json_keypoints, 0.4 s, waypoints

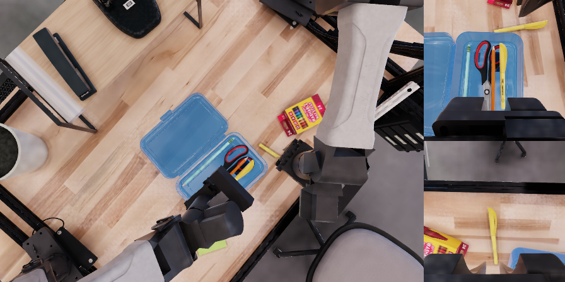R -242 -99 69, -10 -3 -99, -2 100 -3, 22. L -172 95 51, -3 -49 -87, -100 10 -2, 5. Camera -113 19 723, 3 -5 -100, -76 -64 1
{"right": {"points": [-229.1, -95.0, 188.4, -241.2, -119.8, 69.7, -241.9, -77.7, 68.5]}, "left": {"points": [-168.9, 154.2, 155.3, -184.7, 96.3, 50.6, -160.2, 94.0, 51.2]}}

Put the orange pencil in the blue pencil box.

{"right": {"points": [-233.5, -98.7, 191.9, -244.2, -120.3, 72.5, -248.4, -78.4, 72.7]}, "left": {"points": [-174.7, 154.5, 142.7, -192.8, 97.4, 38.3, -173.0, 94.7, 38.2]}}
